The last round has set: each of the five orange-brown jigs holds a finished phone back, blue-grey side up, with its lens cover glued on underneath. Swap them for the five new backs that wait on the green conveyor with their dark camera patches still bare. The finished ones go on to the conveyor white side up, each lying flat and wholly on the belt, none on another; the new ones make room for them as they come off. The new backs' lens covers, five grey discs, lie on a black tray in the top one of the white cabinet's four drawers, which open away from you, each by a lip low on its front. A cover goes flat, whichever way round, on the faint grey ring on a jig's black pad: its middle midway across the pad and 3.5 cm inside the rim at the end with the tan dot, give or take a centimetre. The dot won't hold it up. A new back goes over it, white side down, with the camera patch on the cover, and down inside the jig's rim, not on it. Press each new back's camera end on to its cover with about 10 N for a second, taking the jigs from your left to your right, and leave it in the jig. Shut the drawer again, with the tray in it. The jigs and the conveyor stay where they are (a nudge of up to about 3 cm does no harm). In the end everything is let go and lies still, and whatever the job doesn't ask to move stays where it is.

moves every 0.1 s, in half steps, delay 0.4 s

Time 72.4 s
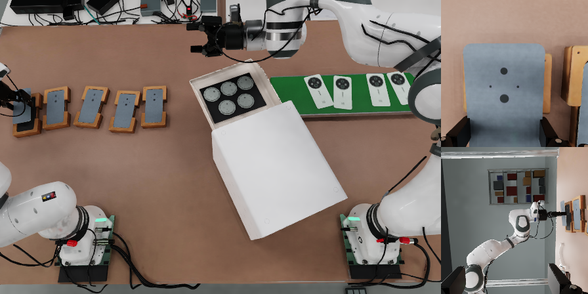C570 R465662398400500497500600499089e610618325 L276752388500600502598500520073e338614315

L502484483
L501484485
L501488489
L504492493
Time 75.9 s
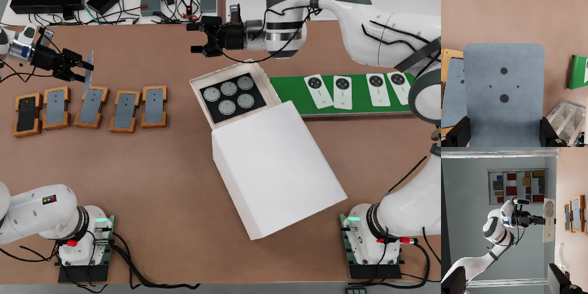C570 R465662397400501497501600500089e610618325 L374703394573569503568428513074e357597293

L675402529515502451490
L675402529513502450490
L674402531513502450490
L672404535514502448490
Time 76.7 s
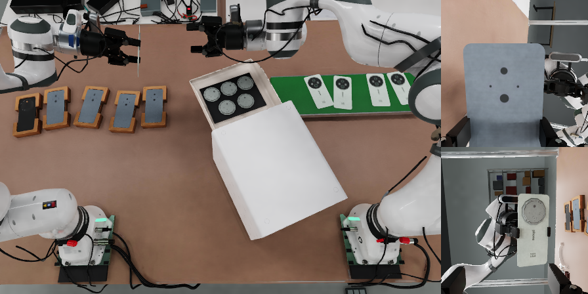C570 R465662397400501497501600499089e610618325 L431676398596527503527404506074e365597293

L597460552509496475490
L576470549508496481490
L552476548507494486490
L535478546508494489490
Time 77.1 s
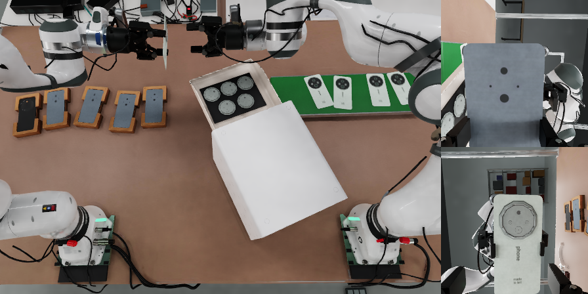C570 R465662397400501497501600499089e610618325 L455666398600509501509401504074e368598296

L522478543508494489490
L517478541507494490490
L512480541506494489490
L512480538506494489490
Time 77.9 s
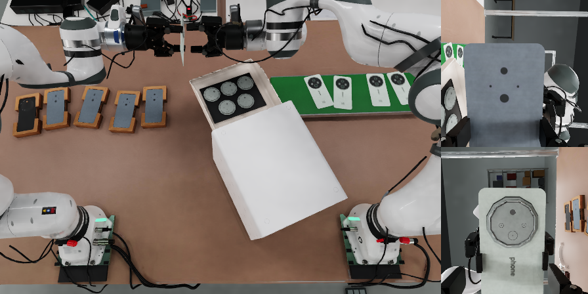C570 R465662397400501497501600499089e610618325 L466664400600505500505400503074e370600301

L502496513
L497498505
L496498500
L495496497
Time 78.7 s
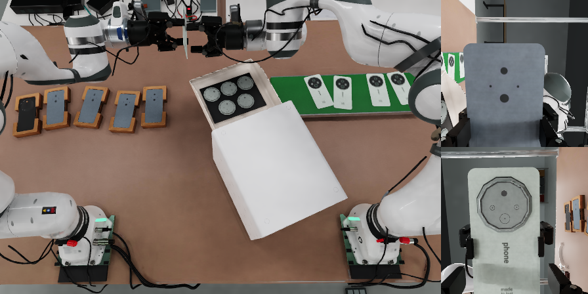C570 R465662397400501497501600499089e610618325 L468662405600500503500400501074e370602304

L498498495
L498498495
L498498495
L498498495
L498498495
L498500495
L498502495
L497502496
hold
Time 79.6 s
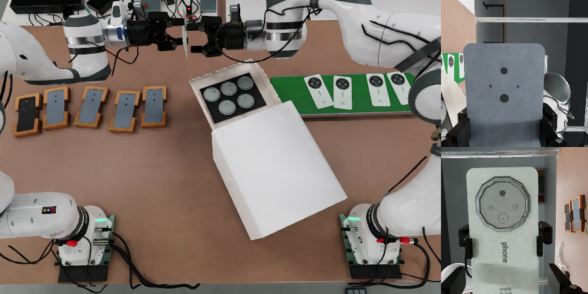C570 R465662397400501497501600499089e610618325 L468662405600500503500400500074e370601304

hold
hold
hold
R493498496500498500500
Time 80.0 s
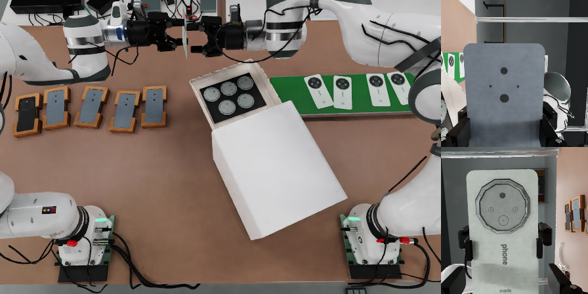C570 R465662397400501497501600499089e610618325 L468662405600500503500400501074e370601304

R488498493500496500500
R482500491501494498500
R479500489502492496500
R481502492502492496500
R488504498502494496500
R493506501
R495510502
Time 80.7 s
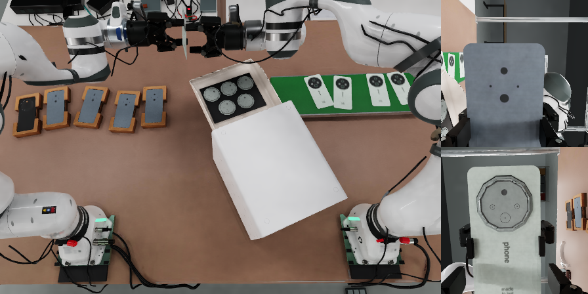C570 R464662396400500496500600499089e610618325 L468662405600500503500400501074e370601303

R496510503
R495510502
R494508503
R494504503
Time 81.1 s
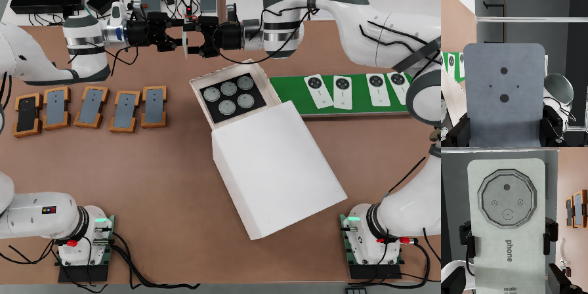C570 R462661395400501494501600499089e609618325 L468662404600500503500400501074e370601303

R494504503
R495504504
R497504505
R498502504
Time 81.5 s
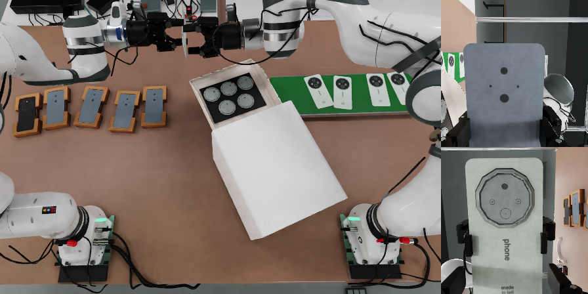C570 R463661395400502493502600500089e609618325 L468662405600500503500400501074e370601303

hold
hold
hold
hold
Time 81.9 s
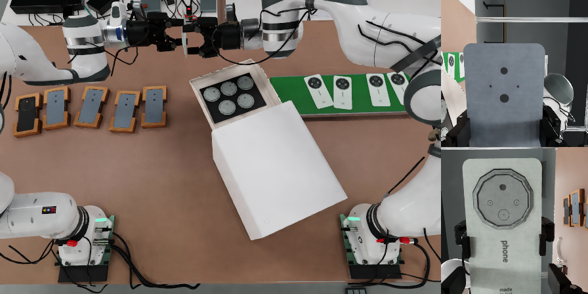C570 R462662396400502493502600500089e608619325 L468662405600500503500400501074e370601303

hold
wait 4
R502500501500500500476
R502500501500500500476
R502500501500500500477
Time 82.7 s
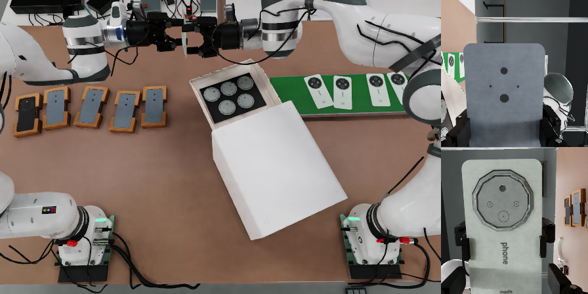C570 R462662396400502493502600499089e608619326 L468662405600500503500400501074e370601303

R502502501500500500491
R500502500500500500491
R500502500500500500491
L503498499500500500517
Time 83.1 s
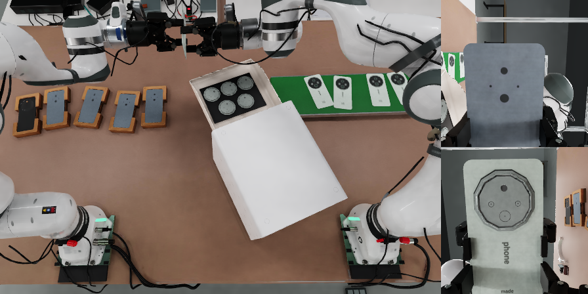C570 R462662396400501493502600500074e608619326 L468662405600500503500400501074e370601303

L501500498500500500517
R511504501 L501500498500500500517
R521504502501500498490 L500500500500500500505
R557512503501500489490 L501502498501502503500
R587518503502500483490 L501502498502504505500
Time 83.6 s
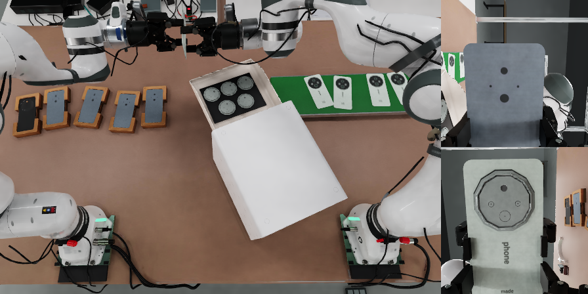C570 R462662396400501493502600500074e608619326 L468662405600500503500400501079e370601303

R631526501501500469490 L504506493507508513500
R662532498500500457490 L507512488510512519500
R686540495500502445490 L510520481516520529500
R699544492501504439490 L512524477521522536500
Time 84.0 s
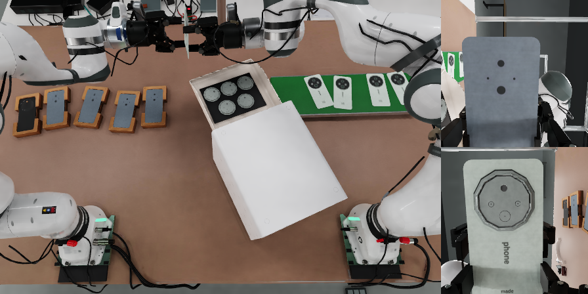C570 R465663398400503493503600500074e610618325 L468662404600500503500400501090e370601303

R702548490502506436490 L515528476527526544500
R702548490502506436490 L516530474529528547500
R700548490502506437490 L517530473530530550495
R698546494499506438490 L516532474530530550495
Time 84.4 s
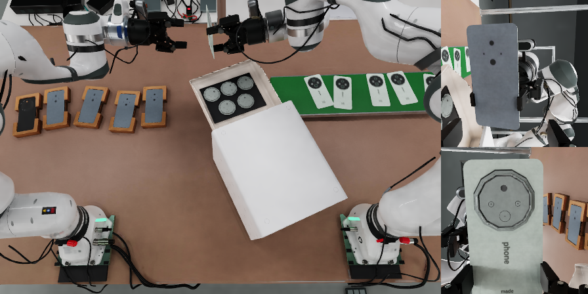C570 R485670401403521492521598502074e617611320 L469662402600507496507400495090e370601303

R691550495501506439490 L515532476530530550493
R684552494501508439490 L514534478531530548500
R667564489501508442490 L513534480531530548500
R652574483501508442490 L512534482531530548500
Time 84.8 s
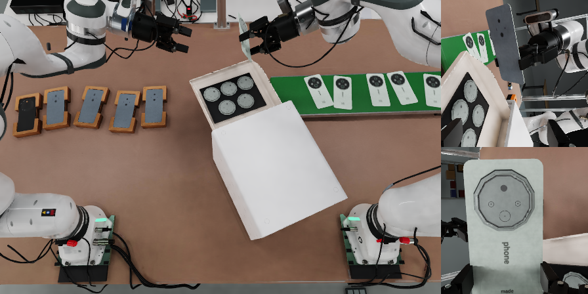C570 R514679403415552494551586504074e621602308 L473666396594530484527406480087e372601302

R631592475501506442490 L512534482531530548500
R614608472504508441490 L513532484531530548500
R592626467506508442490 L515532485532532546495
R572642461506508442490 L514532487532532546495
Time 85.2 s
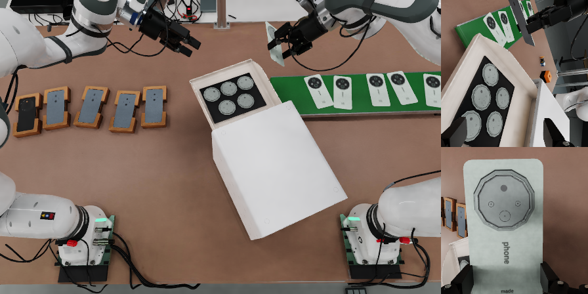C570 R541690404435576495576565505074e622599302 L476669390580554475543419461082e375600301

R556654459505506444490 L516534488532532546494
R545662463506506446490 L517534489530532545500
R535656473505506457490 L517534489529534547500
R528646481504506463490 L517536489528534546500
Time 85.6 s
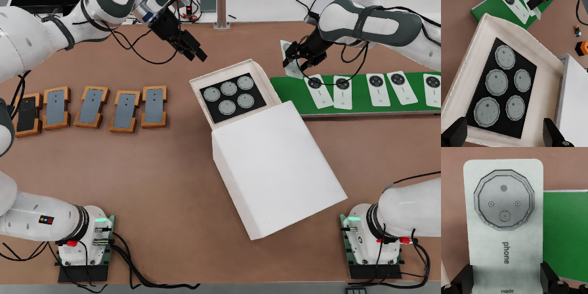C570 R559709401462593497593538505074e622599302 L478673385560575474553438442080e379600300

R523620492501506476490 L518536491528532546500
R516598499502506483490 L519536494526532545500
R511562506502506492490 L517538498523530542500
R508532511503506495490 L516540499521528536500
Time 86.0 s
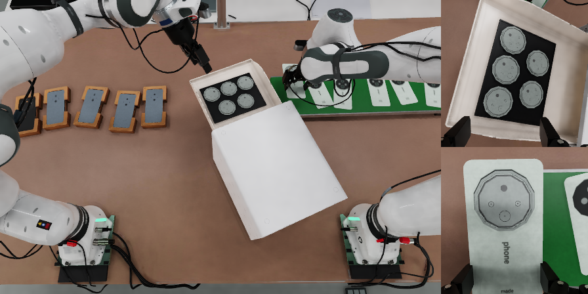C570 R566733394490600499599510505074e619602307 L480676380536591480555462425076e383601299

R505508512504506497490 L512540507518522530495
R504496514505506498490 L509540509515518526495
R502492513505506498490 L502536513511514522495
R503494511504506497490 L501534516508510515500
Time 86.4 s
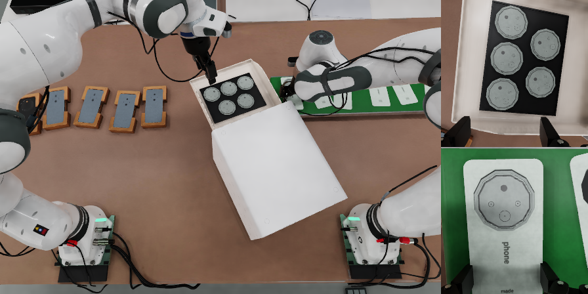C570 R568748392499600498600501505074e616607315 L482680376515598488549482415076e388602299

R504494509504506497490 L500528518506506510500
R504494509503506499490 L498524521503504506500
R502496508 L498518521503504506500
R502498505 L498514521504504505500
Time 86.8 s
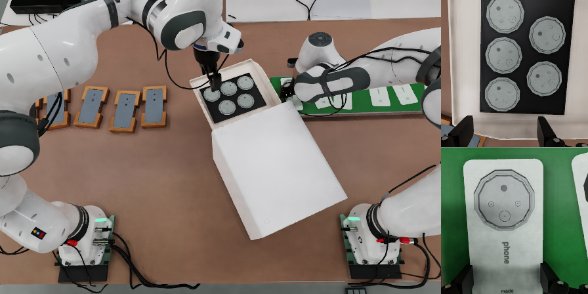C570 R568750392499600499600501505074e616608316 L485685373500600495542496409071e392604300

R501502503 L498512521504504505500
R500504500 L499510520504504505500
R498506499 L499510520504504505500
R498508499 L502510517
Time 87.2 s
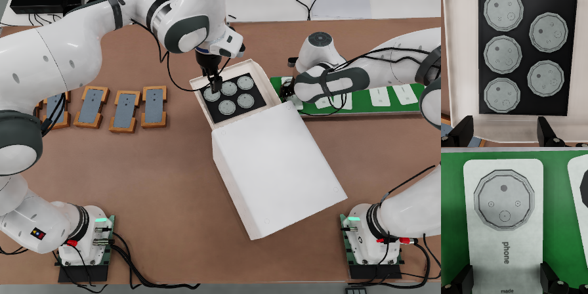C570 R569750393500600500600500503074e615608316 L485686373498600495541497409071e393605300

R498508499 L505508512
R501508498 L503504506
R501508498
R501508498
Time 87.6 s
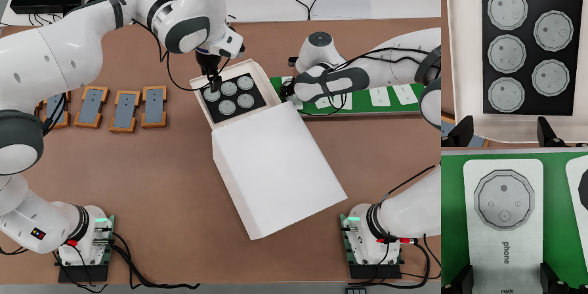C570 R569750394500600500600500502074e615608316 L484687374497600497540499408071e394605301

R499506497 L496496500
R499506497 L495496497
L495498497
L495500497
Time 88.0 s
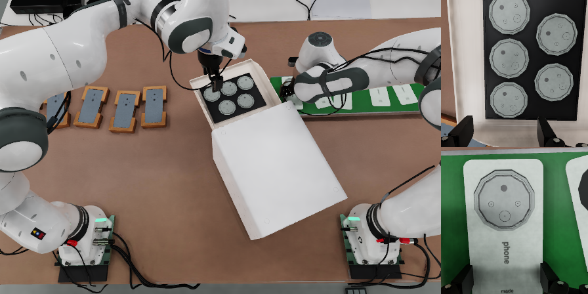C570 R569750394500600500600500502074e615608316 L485688376496600498539499408071e395606302

L496500498
hold
hold
hold
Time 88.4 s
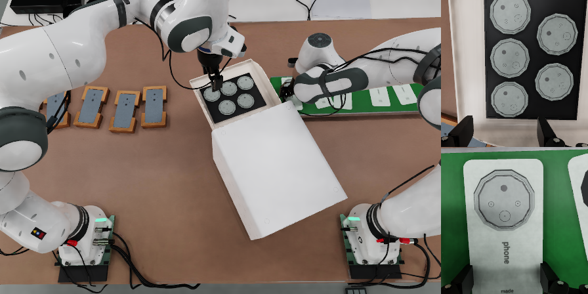C570 R569751393500600500600500502074e615609316 L485688376496600497539499408071e394606302

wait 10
L499508497
L498516499
L502536501
L504552502
L507566504
L509572505
L510574507
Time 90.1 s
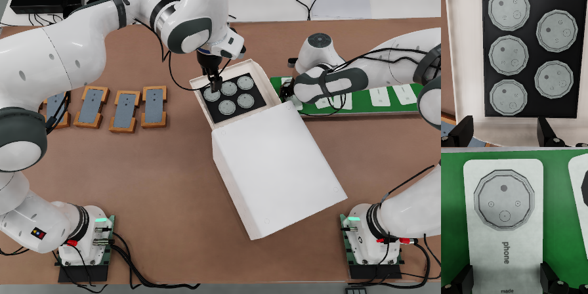C570 R569751393500600500600500502074e615609316 L484689375495600497539499408071e394606302

L513572509
L512560511
L513548514
L513530514
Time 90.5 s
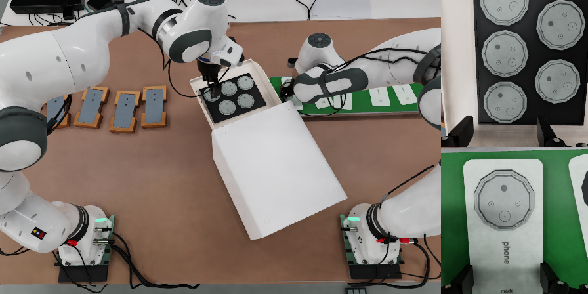C570 R569751393500600500600500502074e615609316 L483697374495600497538499408071e394606302

L513518514
L513510514
L511508513
L510508512
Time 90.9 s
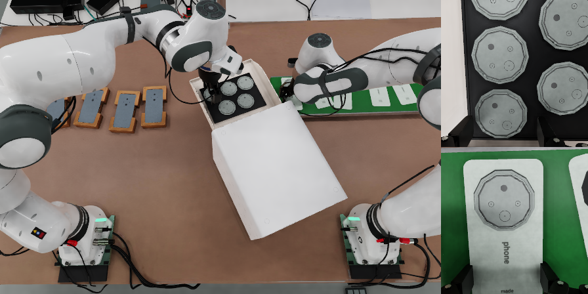C570 R569751393500600500600500502074e615609316 L483705373495600497538499408071e395607304

L509508509
L508506506
L507500504
L506498501
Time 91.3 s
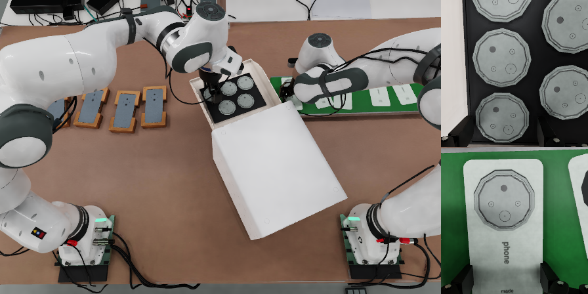C570 R569751393499600500600501502074e615609316 L484706374496600497539499408071e395608304

L504496500
L503496499
hold
hold
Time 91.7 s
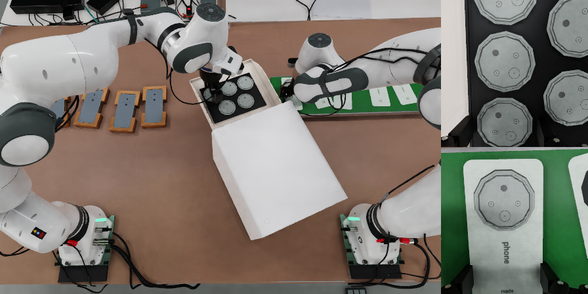C570 R569751393499600500600501502074e615609316 L485707375496600497539499408071e395608305

L496500498
L496500498
hold
hold
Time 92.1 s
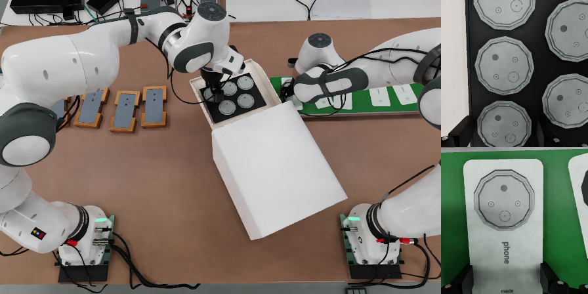C570 R569751393499600500600501502074e615609316 L485707375497600498539499408071e396608305

hold
hold
R500500500500500500514 L500500500498500499474
R500498500500500500510 L500500500498500499474
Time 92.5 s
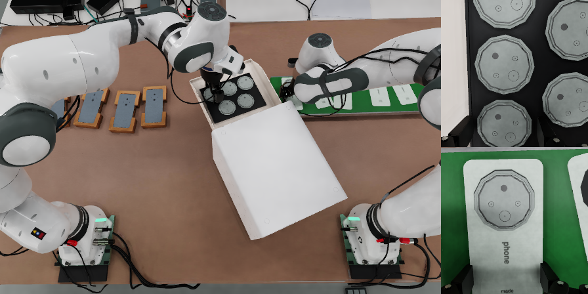C570 R569751393500600500600500502074e615609316 L485707375496600498539499408071e396608305

R500498500500500500510 L500500500498500499476
L500500500500500500493
R502494501 L500500500500500500493
R502490501 L500498500500500500493
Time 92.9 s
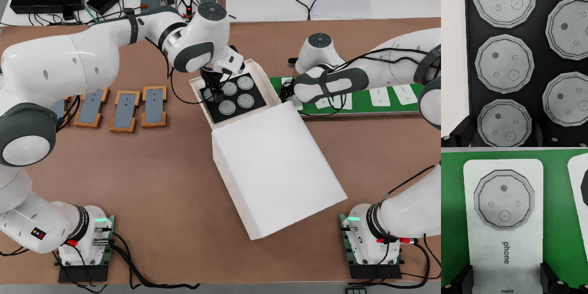C570 R569751393500600500600500502078e615609316 L485707375496600498539499408060e396609305

R514480503500496500500 L500490500
R529472504498492499500 L500482500
R559470509498486499500 L500456500
R582470512498480499500 L499434497
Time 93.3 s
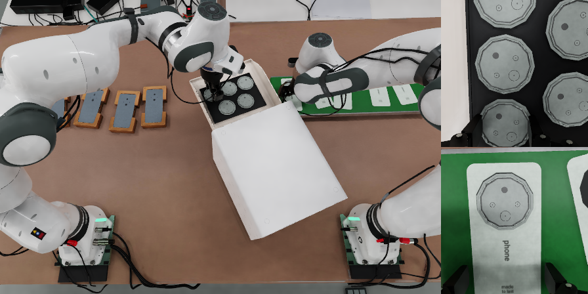C570 R569751393499600500600501502084e615608316 L485707375496600497539499408052e396609305

R608478514496476498500 L492410498498498499490
R623488515496472500500 L487394495
R617500514496472500505 L457400500499494497490
R603510514496474503505 L429412505500488496490
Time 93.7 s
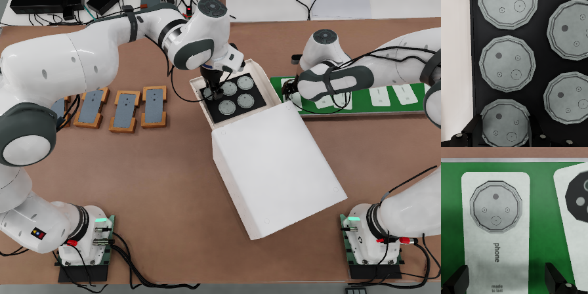C570 R574747396500600502600500506084e617607314 L485704376496600497540499408052e396608305

R571522511496480503505 L382438517498480495490
R545532508498486504500 L345460524497474496490
R517532507498492504500 L314490521497470496490
R502532505498494504500 L303510513497470496490
